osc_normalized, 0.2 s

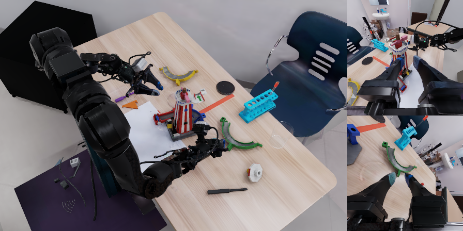R 384 -188 83, 89 11 -43, 37 -72 58, 22. L 266 31 231, 47 -86 -20, -88 -48 1, 19. Camera -98 -572 1094, 33 47 -82, 83 -56 1

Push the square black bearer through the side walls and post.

[0.004, -0.092, -0.031, 0.081, 0.104, -0.184, 0.53, 0.000, 0.000, 0.000, 0.000, 0.000, 0.000, 0.57]
